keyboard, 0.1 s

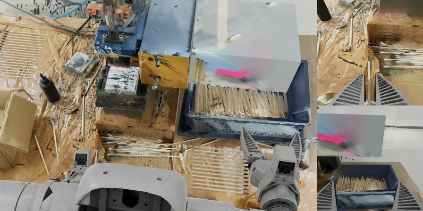R 274 837 506, 14 32 94, 99 -1 -14, 119. L -201 1121 570, 2 70 71, 100 0 -2, 18. Camera 1147, 0 82 58, 100 0 0

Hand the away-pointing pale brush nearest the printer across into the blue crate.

L> f2
